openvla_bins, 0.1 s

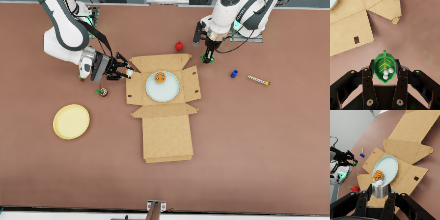R -174 -182 889, 79 22 58, -50 77 40, 41. L 220 -275 970, -3 33 94, 26 -91 33, 47. Camera 927, 0 -32 -95

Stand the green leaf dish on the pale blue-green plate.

128 128 128 128 128 128 78 122 131 127 128 124 115 95
